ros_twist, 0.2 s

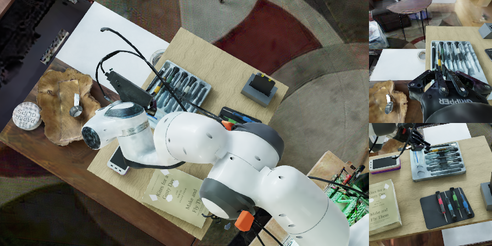R 708 -49 274, 11 -70 -70, -99 -15 0, 17. Camera 331 192 1643, 16 -17 -97, -74 -68 0

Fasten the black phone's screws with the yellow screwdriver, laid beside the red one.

twist: {linear: {x: -0.003, y: 0.001, z: -0.001}, angular: {x: 0.00, y: 0.00, z: 0.00}}
gripper: {position: 0.016}
